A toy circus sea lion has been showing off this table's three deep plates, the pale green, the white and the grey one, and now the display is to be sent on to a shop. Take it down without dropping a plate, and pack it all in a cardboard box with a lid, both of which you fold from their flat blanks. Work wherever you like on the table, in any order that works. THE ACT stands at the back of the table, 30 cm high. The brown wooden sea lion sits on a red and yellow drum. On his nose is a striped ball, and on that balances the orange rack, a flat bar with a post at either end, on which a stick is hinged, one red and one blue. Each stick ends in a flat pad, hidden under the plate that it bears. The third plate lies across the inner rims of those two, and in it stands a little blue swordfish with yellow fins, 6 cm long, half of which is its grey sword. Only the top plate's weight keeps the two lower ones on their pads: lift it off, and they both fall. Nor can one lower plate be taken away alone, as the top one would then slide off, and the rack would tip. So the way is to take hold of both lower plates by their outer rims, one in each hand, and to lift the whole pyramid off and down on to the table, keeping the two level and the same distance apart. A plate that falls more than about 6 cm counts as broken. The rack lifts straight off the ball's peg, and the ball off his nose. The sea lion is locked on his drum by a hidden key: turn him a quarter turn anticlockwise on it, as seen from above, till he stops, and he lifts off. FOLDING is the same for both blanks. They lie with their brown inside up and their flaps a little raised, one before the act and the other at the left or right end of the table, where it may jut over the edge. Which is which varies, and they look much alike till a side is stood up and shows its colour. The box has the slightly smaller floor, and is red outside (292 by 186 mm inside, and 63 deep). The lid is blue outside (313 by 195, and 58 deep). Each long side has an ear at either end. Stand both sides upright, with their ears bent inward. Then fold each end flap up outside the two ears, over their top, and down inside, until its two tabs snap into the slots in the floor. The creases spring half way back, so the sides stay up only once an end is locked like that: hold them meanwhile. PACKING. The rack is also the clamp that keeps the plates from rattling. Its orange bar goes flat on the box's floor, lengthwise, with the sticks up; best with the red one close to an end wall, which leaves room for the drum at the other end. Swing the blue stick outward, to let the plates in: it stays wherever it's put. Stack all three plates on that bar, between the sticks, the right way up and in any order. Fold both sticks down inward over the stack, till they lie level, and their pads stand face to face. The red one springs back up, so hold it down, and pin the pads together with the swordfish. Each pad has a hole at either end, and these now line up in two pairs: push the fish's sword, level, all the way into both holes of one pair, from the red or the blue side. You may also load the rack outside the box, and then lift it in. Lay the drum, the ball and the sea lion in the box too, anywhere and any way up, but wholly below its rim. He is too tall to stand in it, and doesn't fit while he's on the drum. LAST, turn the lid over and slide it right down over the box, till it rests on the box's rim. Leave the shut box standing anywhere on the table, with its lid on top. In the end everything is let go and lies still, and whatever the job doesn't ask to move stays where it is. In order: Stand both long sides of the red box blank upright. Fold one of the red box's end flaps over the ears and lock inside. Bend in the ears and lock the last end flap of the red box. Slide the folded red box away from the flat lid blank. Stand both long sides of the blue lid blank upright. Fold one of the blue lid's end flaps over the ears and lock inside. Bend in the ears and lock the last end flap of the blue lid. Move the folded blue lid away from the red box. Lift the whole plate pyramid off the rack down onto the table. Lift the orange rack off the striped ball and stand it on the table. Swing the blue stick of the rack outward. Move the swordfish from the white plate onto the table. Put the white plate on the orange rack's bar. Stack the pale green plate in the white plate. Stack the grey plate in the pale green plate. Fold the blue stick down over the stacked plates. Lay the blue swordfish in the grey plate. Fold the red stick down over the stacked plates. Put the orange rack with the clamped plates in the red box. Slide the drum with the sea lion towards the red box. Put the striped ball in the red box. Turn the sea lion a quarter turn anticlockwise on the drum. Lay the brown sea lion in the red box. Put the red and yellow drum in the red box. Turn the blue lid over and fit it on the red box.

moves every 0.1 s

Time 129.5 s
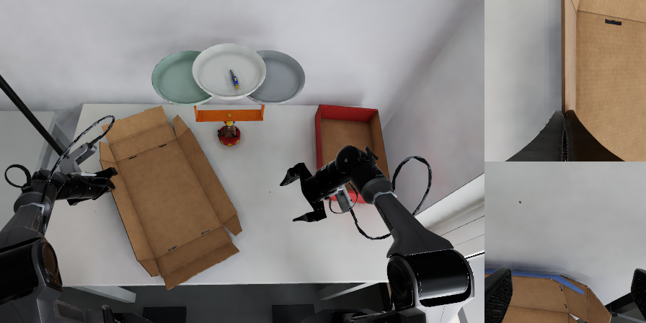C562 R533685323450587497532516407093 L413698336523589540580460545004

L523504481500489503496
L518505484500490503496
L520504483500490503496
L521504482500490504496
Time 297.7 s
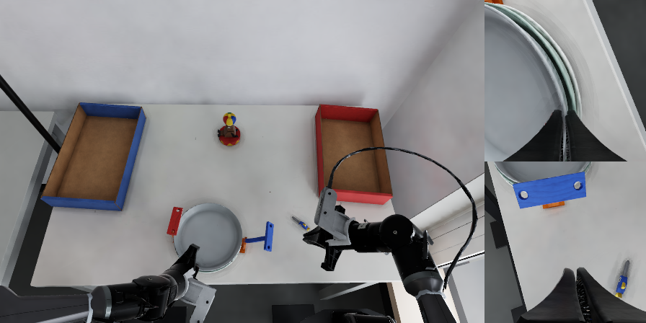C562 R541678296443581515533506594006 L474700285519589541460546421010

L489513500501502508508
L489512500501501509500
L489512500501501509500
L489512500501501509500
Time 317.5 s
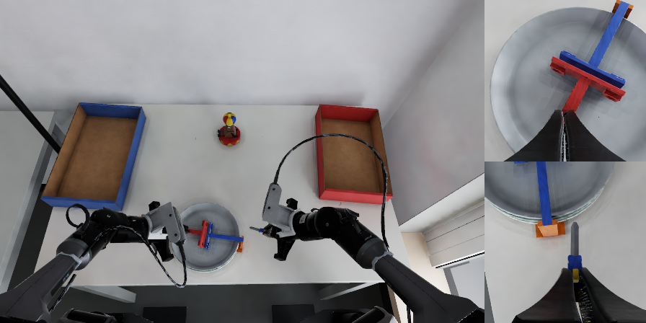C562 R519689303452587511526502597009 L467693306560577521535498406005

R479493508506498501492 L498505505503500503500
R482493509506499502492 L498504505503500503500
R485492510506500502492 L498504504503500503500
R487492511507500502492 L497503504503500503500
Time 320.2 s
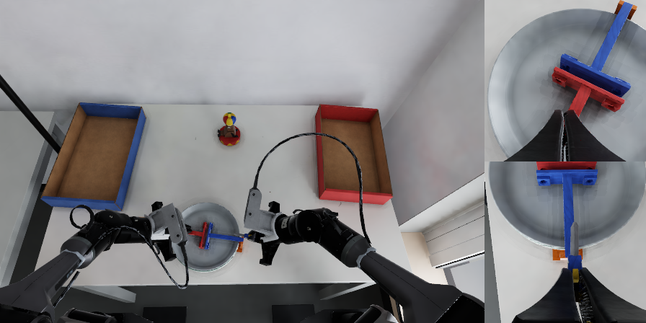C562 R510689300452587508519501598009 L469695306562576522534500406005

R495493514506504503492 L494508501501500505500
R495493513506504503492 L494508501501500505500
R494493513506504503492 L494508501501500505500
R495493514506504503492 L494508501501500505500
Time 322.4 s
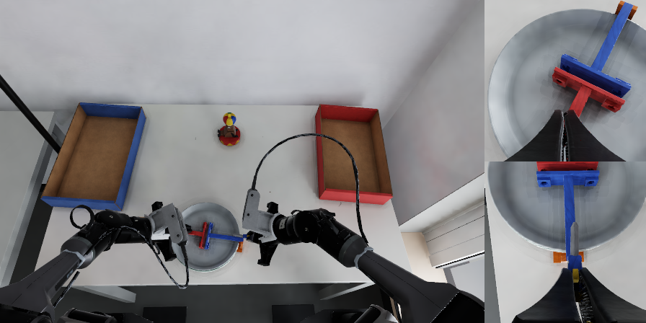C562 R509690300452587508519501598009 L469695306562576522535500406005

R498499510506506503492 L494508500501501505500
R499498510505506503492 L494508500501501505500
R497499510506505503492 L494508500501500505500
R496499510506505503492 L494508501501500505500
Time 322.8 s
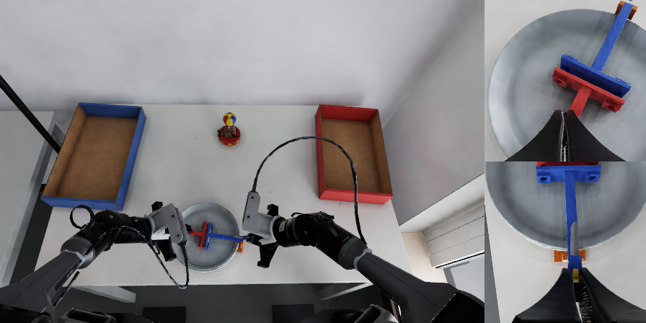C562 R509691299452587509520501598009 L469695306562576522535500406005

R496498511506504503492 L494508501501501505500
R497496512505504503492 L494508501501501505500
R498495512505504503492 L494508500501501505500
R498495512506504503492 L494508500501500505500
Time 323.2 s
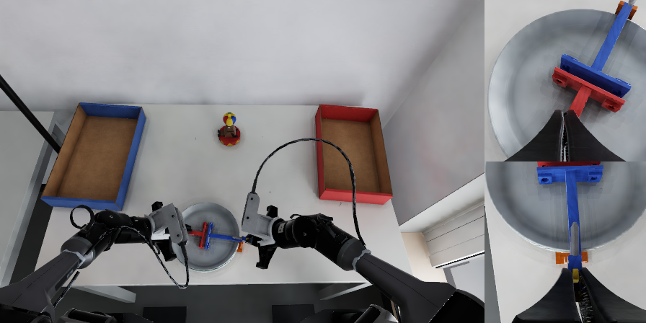C562 R509692299452587509521501598009 L469695306562576522535500406005

R498495512506503502492 L494508501501500505500
R498495512506503502492 L494508500501501505500
R498494512506503502492 L494508500501501505500
R498494512506503502492 L494508501501501505500
R498494512506503502492 L494508500501500505500
R498494513506503502492 L494508500501500505500
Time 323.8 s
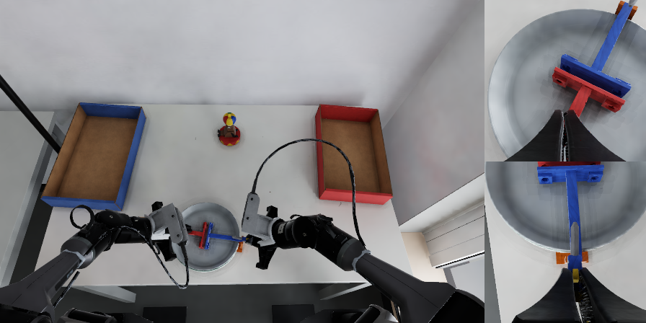C562 R509692299452587510521501598009 L469695306562576522535500406005

R498494513506503502492 L494508500501501505500
R499495511505503502492 L494508500501501505500
R499495510504503502492 L494508500501501505500
R499495509504502502492 L494508500501501505500
R499495509504502502492 L494508501501500505500
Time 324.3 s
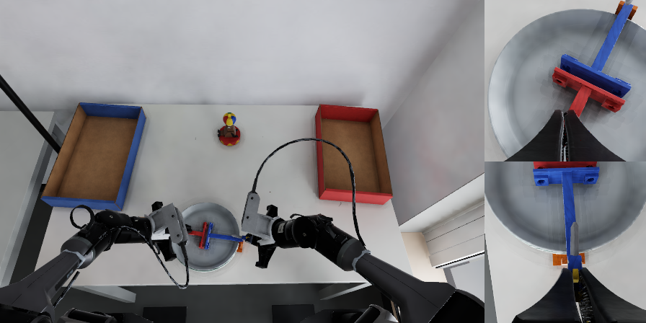C562 R509692300452587511522500598009 L469695306562576522535500406005

R499495509504502502492 L494508500501500505500
R498495508504502502492 L494508500501501505500
R499495508504502502492 L494508500501501505500
R499495509504502502492 L494508501501501505500
R499495509504502502492 L494508500501500505500
R499496508504502502492 L494508500501500505500
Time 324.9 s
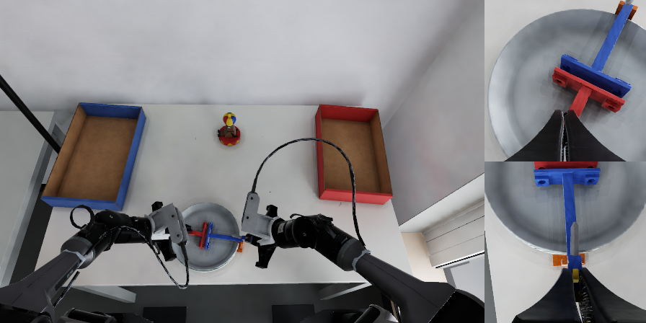C562 R509692300451587511521500598009 L469695306562576522535500406005

R499495509504503502492 L494508500501501505500
R499496509504503501492 L494508500501501505500
R490495505504501501492 L494508500501501505500
R482495502504499501492 L494508500501500505500
R480494502504499502492 L494508500501500505500
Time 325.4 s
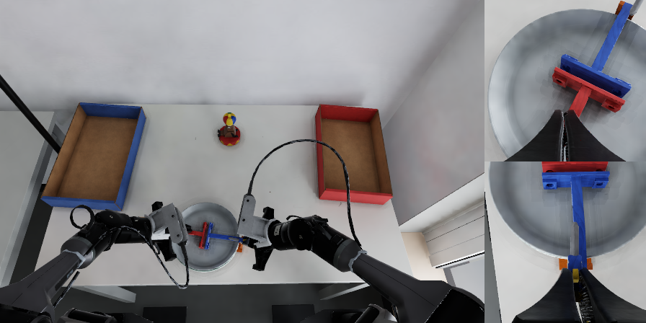C562 R506693298452587509520500598009 L469695306561576522535500406005

R481494505505499502492 L494508500501501505500
R483494507505500503492 L494508500501501505500
R484494508506500503492 L494508500501500505500
R485494509506501503492 L494508500501500505500
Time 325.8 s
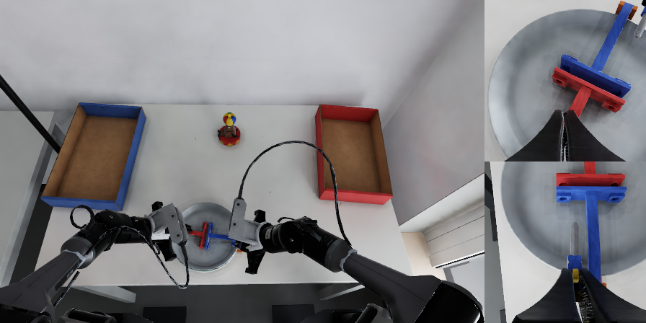C562 R502693296452587508516500599009 L469695306561576522535500406005

R486493509505501503492 L494508500501501505500
R489492510505502503492 L494508500501501505500
R490493511505502503492 L494508500501500505500
R490494511505502503492 L494508500501500504500
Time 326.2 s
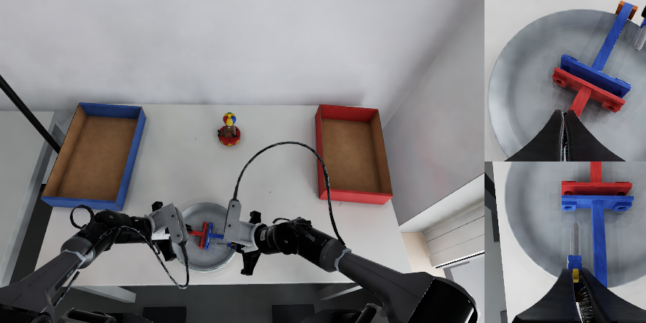C562 R500694296452588507516501599009 L469695306561576522535500406005

R489495512505501503492 L494508500501501505500
R491493512505502504492 L493508500501501505500
R492491512505502504492 L494508500500500505500
R493490512506502504492 L494508500501500505500
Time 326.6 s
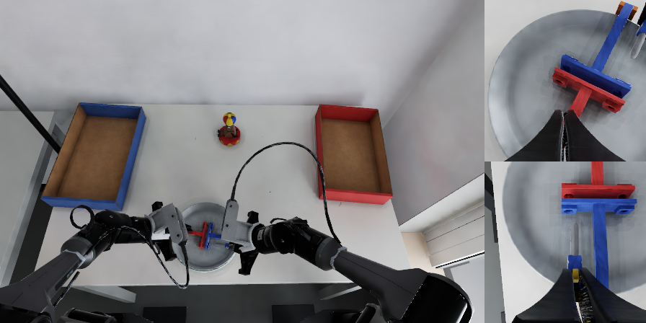C562 R498695296452588507516501599009 L469695306562576523535500406005

R494490511506502504492 L494508500501501505500
R495490511506502504492 L493508500501501505500
R495490511505502503492 L493508500501501505500
R495491510505502503492 L494508500501501505500
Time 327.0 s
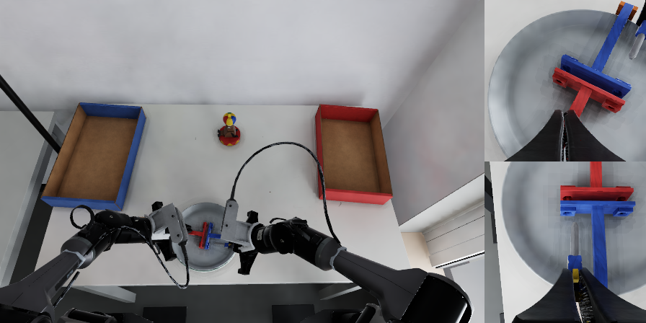C562 R498695296452587507516501599009 L469695306562576523535500406005

R495491510505502503492 L494508500501501505500
R496491510505502503492 L494508500500501505500
R496491511505502503492 L494508500501501505500
R496491511505502503492 L494508500501501505500
R496491511505502503492 L493508500501501505500
R496491510505502503492 L493508500501501505500
R496491510505502503492 L494508500501501505500
R497492509505502503492 L494508500501500505500
R497492509504501503492 L494508500500500505500
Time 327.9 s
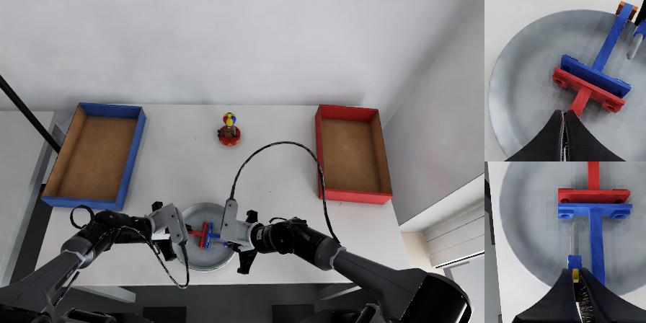C562 R498695297451587508516500599009 L469695306562576523535500406005

R497492508504501503492 L493508500501501505500
R497492507504501502492 L493508500501501505500
R497492507504501502492 L494508500501501505500
R497493507503502502492 L494508500501501505500
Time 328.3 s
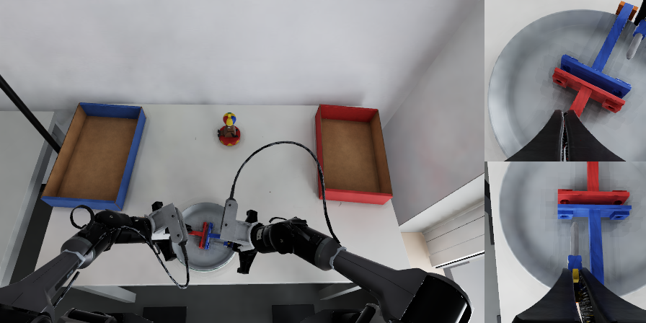C562 R498695297451587508516499599009 L469695306562576523535500406005

R497493507504501502492 L493508500501501505500
R497493507504501502492 L494508500501501505500
R498493507504501502492 L494508500500500505500
R498493507504501502492 L493508500500500505500
R498493507504501502492 L493508500501501505500
R498493507504501502492 L494508500501501505500
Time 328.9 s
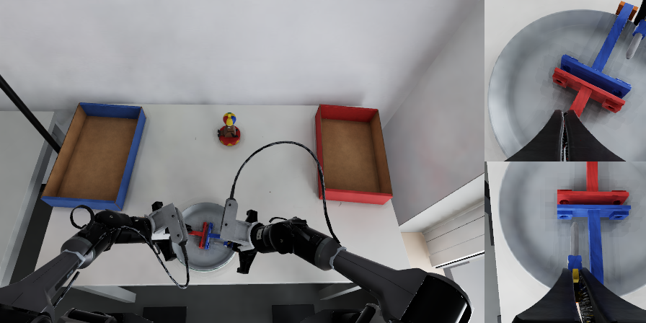C562 R497695297451587509516499599009 L469695306562576523535500406005

R498493507504501502492 L494508500501501505500
R498493506503501502492 L493508500501501505500
R498494505502501502492 L494507500501501505500
R498495503 L494508500501501505500
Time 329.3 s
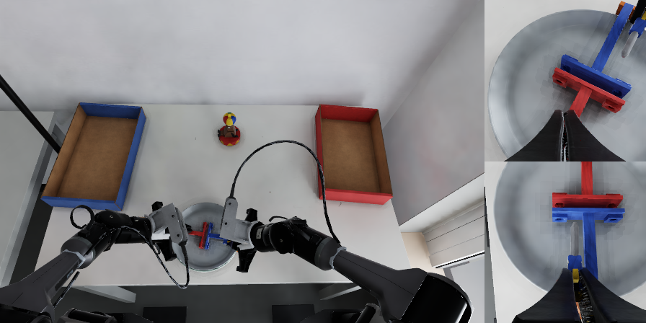C562 R497694298451586510517498599009 L469695306562576523535500406005

R498495502 L494508500501501505500
R498496502 L494508500501501505500
R499496502 L493508500501501505500
R499496501 L493508500501501505500
R499496501 L494507500501501504500
R499496501 L494507500500500504500
R499496501 L494507500500500504500
R499496501 L494507500500500504500
R499497501 L494507500501501504500
R499498501 L494507500501501504500
L494507500501501504500
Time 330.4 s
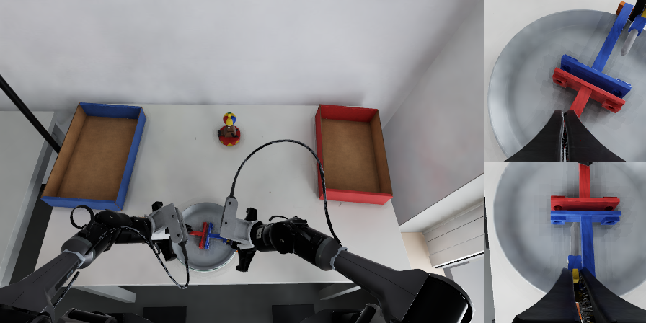C562 R497693298450586511517497598009 L469695306562576523535500406005

L494507500500500504500
L494507500500500504500
R498505497499499500492 L494507500500500504500
R497510494 L494507500501501504500
R497514492498499498492 L494507500501501504500
R499517492497499497492 L494507500501501504500
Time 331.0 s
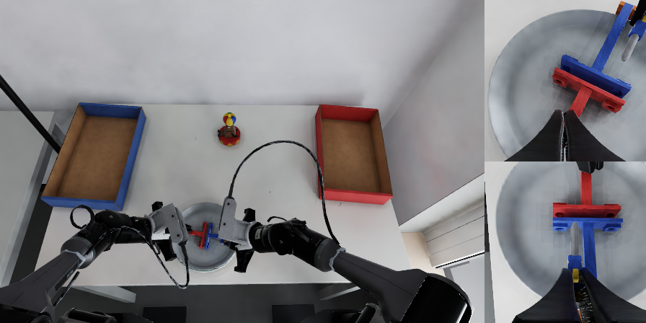C562 R495694298449585511516497599009 L469695306562576523535500406005

R502518491496499496492 L494507500500500504500
R504518492496500496492 L494507500500500504500
R505517492496499496492 L494507500500500504500
R505518492495499496492 L494507500501501504500
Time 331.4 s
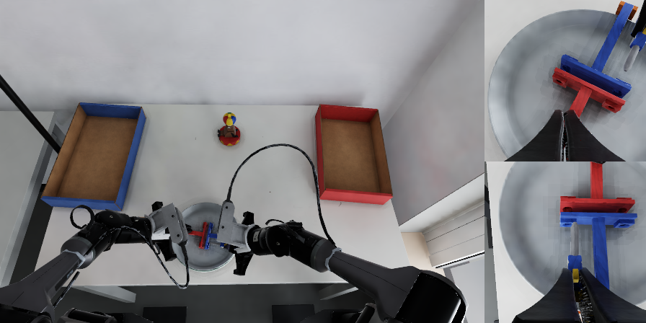C562 R495696296450586509516498599009 L469695306562576523535500406005

R505517491495499496492 L494507500501501504500
R505516491496499497492 L494507500501500504500
R505513492496499497492 L494507500500500504500
R504511494497499497492 L494507500500500504500
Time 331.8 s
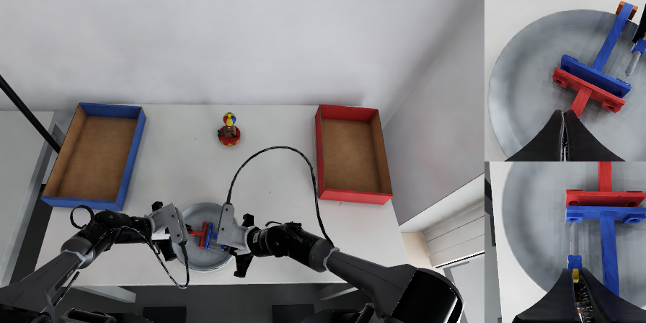C562 R496698295451587508515500599009 L469695306562576523535500406005

R504510495497499497492 L494507500500500504500
R504510495497500497492 L494507500501500504500
R504510495497499497492 L494507500501500504500
R504509495497500497492 L494507500501501504500
R504509495497500497492 L494507501500500504500
R504509495497500497492 L494507500500500504500
R504509496498499497492 L494507500500500504500
R504509495498499497492 L494507500501500504500
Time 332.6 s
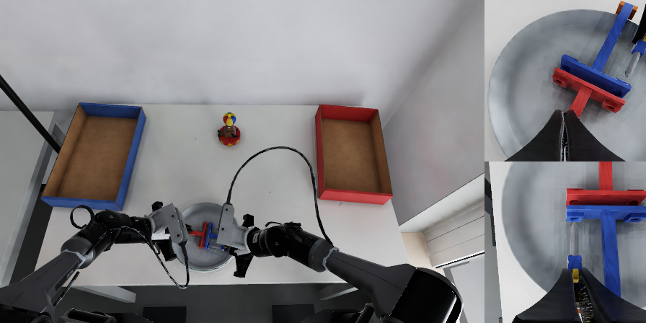C562 R496698295451587507516500599009 L469695306561576523535500406005

R504509495498499497492 L494507500501500504500
R504509496498499497492 L494507500501501504500
R504509496498499497492 L494507500500500504500
R505509496498499497492 L494507500500500504500
R501505499498499497492 L494507500500500504500
R497501501499499496492 L494507501501500504500
R496504501499499496492 L494507500501500504500
R498508498498499495492 L494507500501501504500
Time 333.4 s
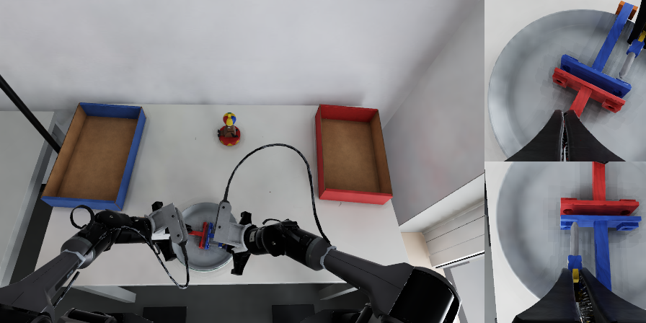C562 R494697297452587509516498599009 L469695306561576523535500406005

R501510496497499496492 L494507500500500504500
R502509495497499497492 L494507500500500504500
R503508496497499497492 L494507500500500504500
R503508496497499497492 L494507500501500504500
R503507496497499497492 L494507501501500504500
R503507495497499497492 L494507500501501504500
R503508495497499497492 L494507500500500504500
R503508495497499497492 L494507500500500504500
R503508496498499497492 L494507500500500504500
R503508496497499497492 L494507501501500504500
R503508496497499497492 L494507500501500504500
R503508496498499497492 L494507500501501504500
R503508495497499497492 L494507500500500504500
R503508496497499497492 L494507500500500504500
R503508496498499497492 L494507500500500504500
R503508496497499497492 L494507500501500504500
R504508496497499497492 L494507500501500504500
R504508496498499497492 L494507500501501504500
R503508495497499497492 L494507500500500504500
R503508495497499497492 L494507500500500504500
R503508496497499497492 L494507500500500504500
R506507493496499496492 L494507501501500504500
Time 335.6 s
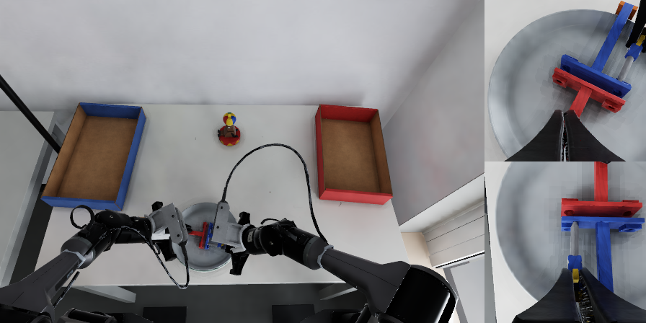C562 R494698297453588508515499599009 L469695306561576523535500406005

R508507490495498495492 L494507500501500504500
R509507490495498494492 L494507500501501504500
R509509490495498494492 L494507500500500504500
R508512492496498494492 L494507500500500504500
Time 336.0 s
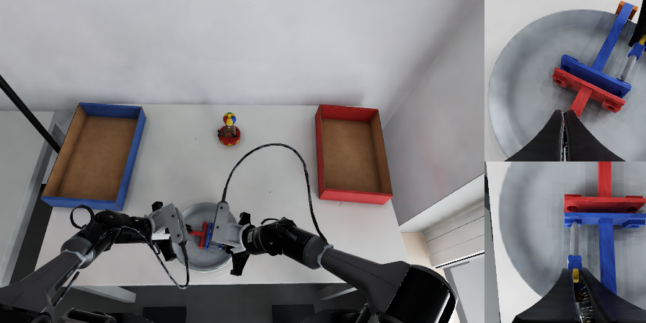C562 R494698296454589507515500599009 L469695306561576523535500406005

R507513492496498495492 L494507500500500504500
R507514492496499496492 L494507501501500504500
R506516493496499496492 L494507500501500504500
R506516493496499496492 L494507500501501504500
R506515493496499496492 L494507500500500504500
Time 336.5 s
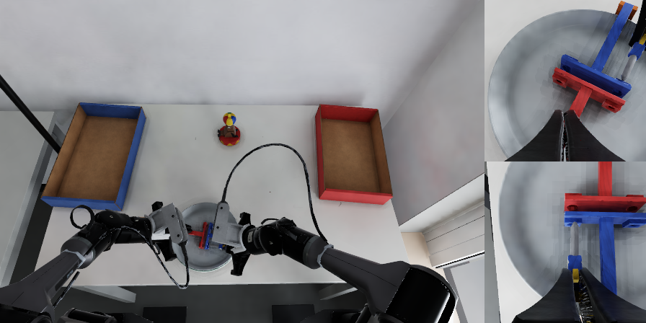C562 R494698296454589507515500599009 L469695306561576523535500406005

R507515493496499496492 L494507500500500504500
R507515493496499496492 L494507500500500504500
R506515493496499496492 L494507501501500504500
R506515492496499495492 L494507500501500504500
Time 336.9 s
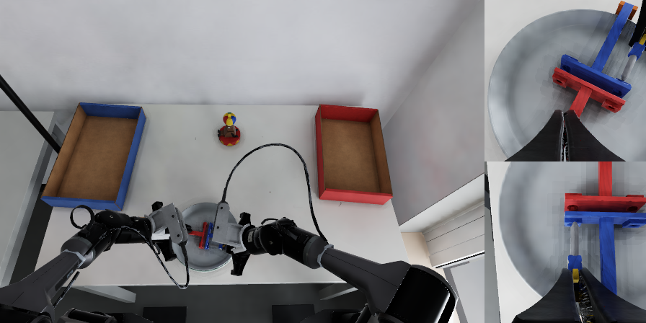C562 R494698296454589506515500599009 L469695306561576523535500406005

R506515493496499495492 L494507500501500504500
R506515493496499495492 L494507500500500504500
R506515493496499495492 L494507500500500504500
R506515493496499495492 L494507500500500504500
R506515493496499496492 L494507501501500504500
R506515493496499496492 L494507500501500504500
R507515493496499495492 L494507500501500504500
R507515492496499495492 L494507500500500504500
R508514491496500496492 L494507500500500504500
R508514491496499495492 L494507501500500504500
R509514490496499495492 L494507501501500504500
R508512492497500496492 L494507500501500504500
R507511493497500496492 L494507500501500504500
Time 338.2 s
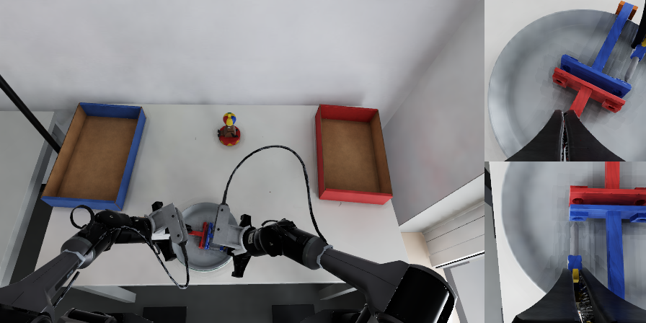C562 R495699295455589505514501599009 L469695306561576523535500406005

R506510494497499497492 L494507500500500504500
R506509495498499497492 L494507500500500504500
R506509495498499497492 L494507500500500504500
R506509494498499497492 L494507500501500504500
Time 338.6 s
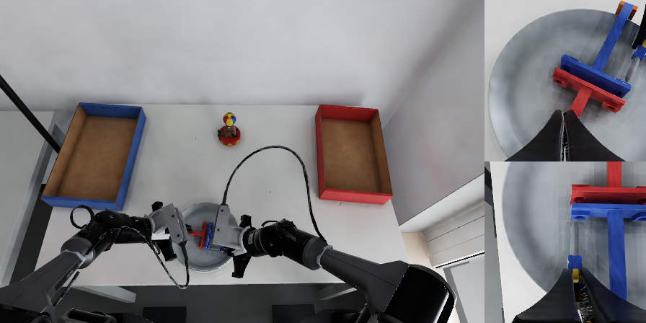C562 R495700295456589505514501599009 L469695306561576523535500406005

R506509494498500497492 L494507500501500504500
R506509495498500497492 L494507500500500504500
R506509495497500497492 L494507500500500504500
R506509495497499497492 L494507500500500504500
R506509495497499497492 L494507500501500504500
R506508494497499497492 L494507500501500504500
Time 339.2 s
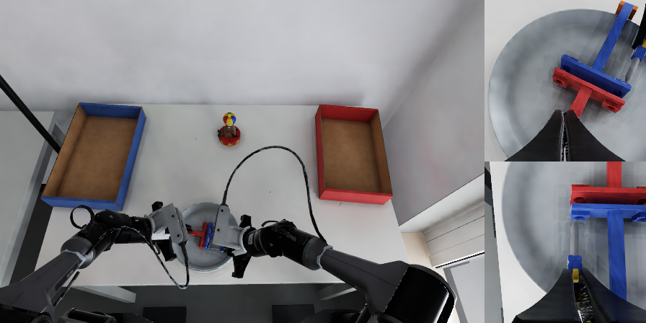C562 R495700295456589506514501599009 L469695306561576523535500406005

R506509494497499497492 L494507500500500504500
R505508495498499497492 L494507500500500504500
R504508497498499497492 L494507500500500504500
R502507498498499498492 L494507500501500504500
R500506499 L494507500501500504500
R499506500499500498492 L494507500501500504500
R497506500 L494507500500500504500
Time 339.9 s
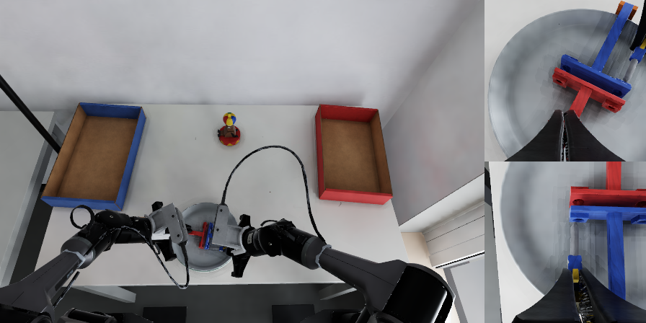C562 R495700295455589506514501599009 L469695306561576523535500406005

R499506500 L494507500500500504500
R500506500 L494507500500500504500
R501505499 L494507500501500504500
R502505499 L494507500501500504500
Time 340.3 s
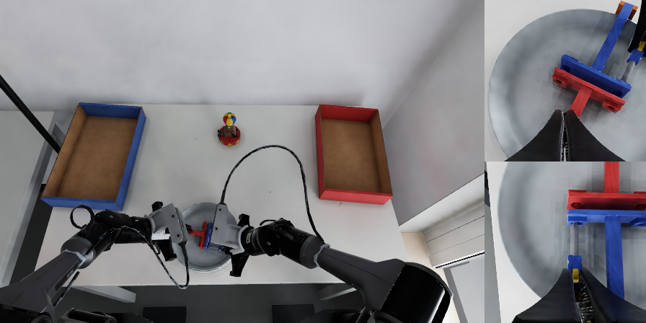C562 R494700295456589506515501599009 L469695306561576523535500406005

R502505499 L494507500501500504500
R502505499 L494507500500500504500
R502505499 L494507500500500504500
R502505499 L494507500500500504500
R502505499 L494507500501500504500
R502505499 L494507500501500504500
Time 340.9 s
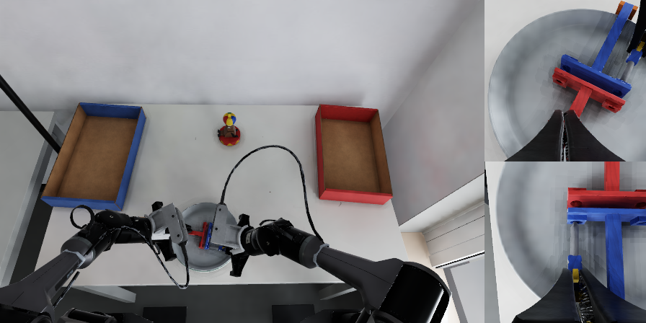C562 R494700295456590506515501599009 L469695306561576523535500406005

R501503499 L494507500500500504500
R501502499 L494507500500500504500
R501502499 L494507500500500504500
R501502499 L494507500501500504500
R501502499 L494507500501500504500
R501502499 L494507500500500504500
R501502499 L494507500500500504500
R500502498 L494507500500500504500
R500502499 L494507500501500504500
R501502499 L494507500501500504500
R501502499 L494507500500500504500
R501501499500500502492 L494507500500500504500
L494507500500500504500
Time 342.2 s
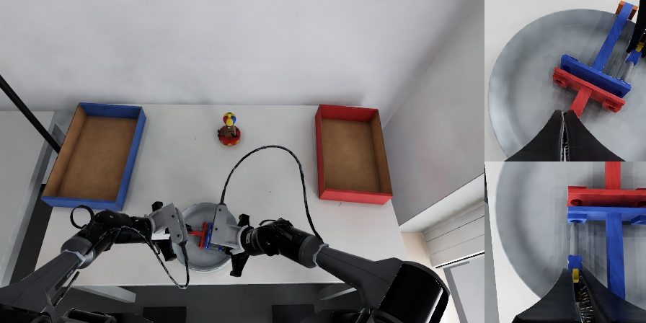C562 R494701295456590505514501599009 L469695306561576523535500406005

R500501499500500503492 L494507500501500504500
L494507500500500504500
R498501499 L494507500500500504500
R497501500 L494507500500500504500
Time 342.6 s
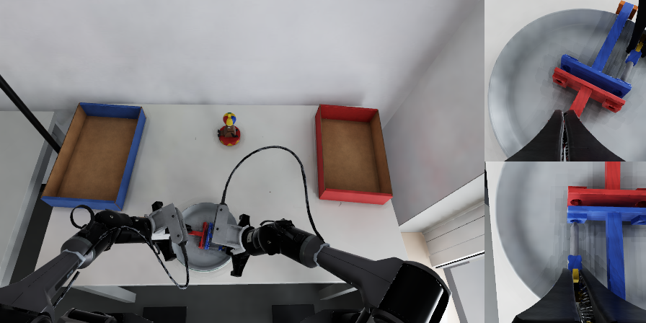C562 R494701295455589505514502599009 L469695307561576523534500406005

R495501500500500502492 L494507500500500504500
R493501501501500503492 L494507500500500504500
R491499502501500503492 L495507500500500504500
R490498503501501503492 L495507500500500503500
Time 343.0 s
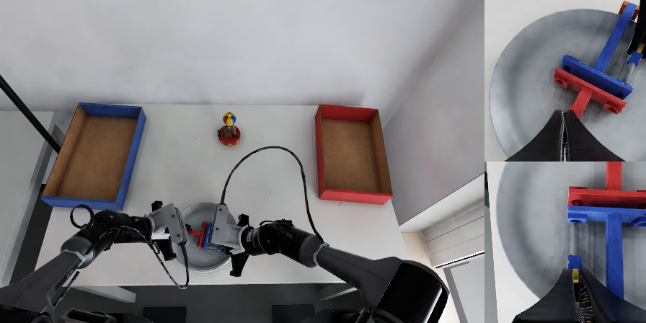C562 R494701295454588505514502599009 L468695307561576523534501406005

R491498502 L495507499
R492498502 L496507499500500503500
R492498502 L496507499
R493498502 L496507498
R493498502 L496507498
R493498502 L496507498
R493498502 L496507498
R493498502 L496507498
R493498502 L496507498
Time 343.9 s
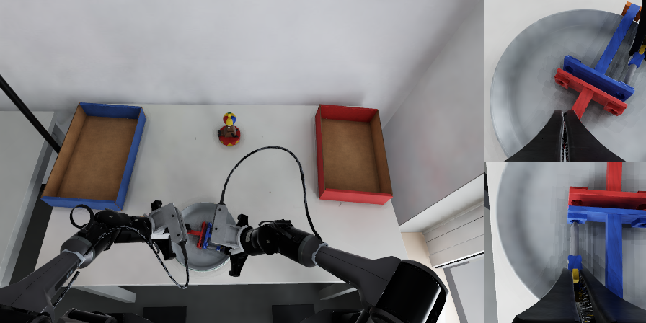C562 R493701295453588505514502599009 L468695307560576524535502406005

R494498502 L496507498
R495498502 L497506498
R495498502 L497507497
R495498502 L497507497
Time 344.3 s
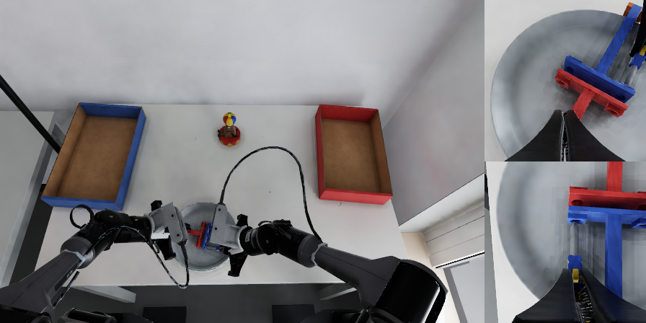C562 R492701295453588505515502599009 L468695307560576524535502406005

R495498502 L497507497
R496498502 L497507497
R496498502 L497507497
R497498502 L497506497
R497498502 L497506496
R497498502 L497506496
R497498502 L497507497
R497498502 L497507497
R497498502 L497506496
R497499502 L497506496
R498499502 L498507496
R498499502 L498507496
R498499502 L497506496
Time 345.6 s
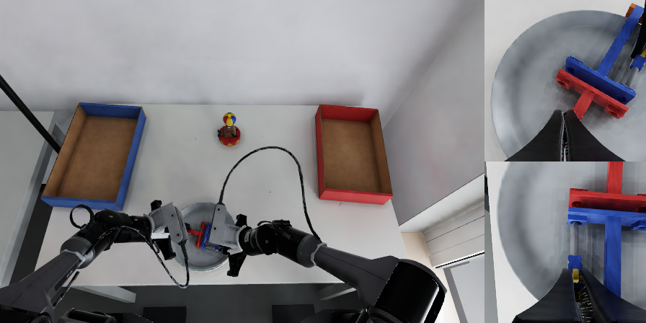C562 R492701295452588505515502599009 L468695308560576524535502406005

R498499502 L497507496
R498499502 L498507496
R498499502 L497507496
R498499502 L497506496
R498499502 L497506496
R497498502 L498507496
R497498503 L498507496
R496498503 L497506496
R498500502 L497506496
R500500500 L498507496
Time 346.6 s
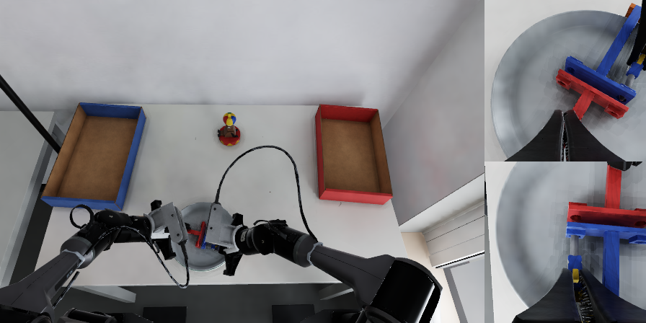C562 R489700296451587506514501599009 L468695308560576524535502406005

R501500500 L498507496
R502500500 L497507496
R503500500 L497507496
R504500500 L498506496
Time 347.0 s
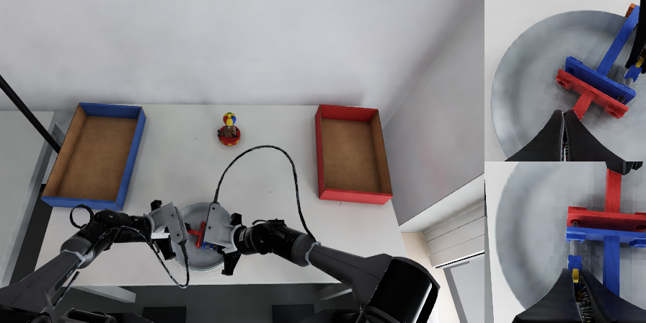C562 R488701296451587506514501599009 L468695308560576524535502406005

R505500500 L498506496
R505500500 L497506496
R504500499 L497507496
R504500499 L498507496
R505500500 L498506496
R505500500 L497506496
R505500500 L497507496
R504500499 L498507496
R505500499 L497507496
R505500499 L497506496
R504500500 L498507496
R504501499 L498507496
R503501499500502499492 L497506496
R502501500 L497506496
R502501500 L498507496
R502501500500502499492 L498507496
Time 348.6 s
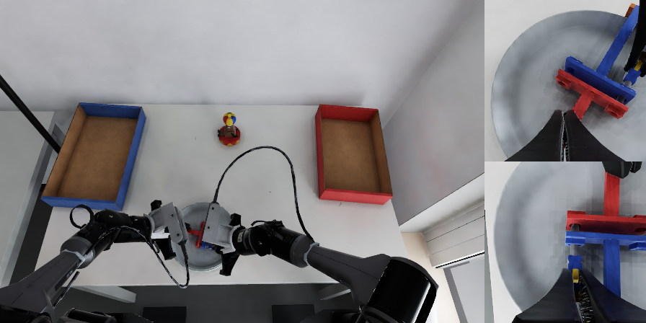C562 R488701296451587507517501599009 L468695308560576524535502406005

R501501500 L497507496
R501501501500502499492 L497507496
R502501501 L498506496
R502501501 L497507496
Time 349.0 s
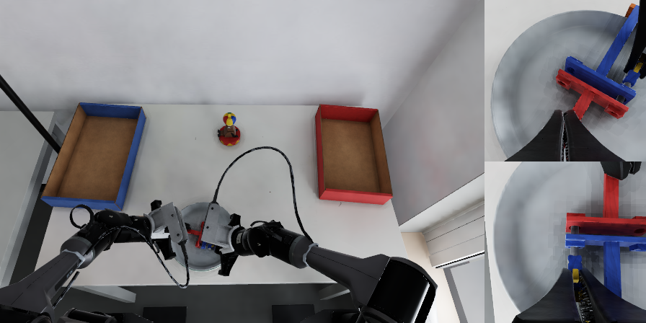C562 R487701296451587508518501598009 L468695308560576524535502406005

R503501501 L497507496
R503501501 L498506496
R502501501 L498506496
R502501501 L497507496
R502501501 L497507496
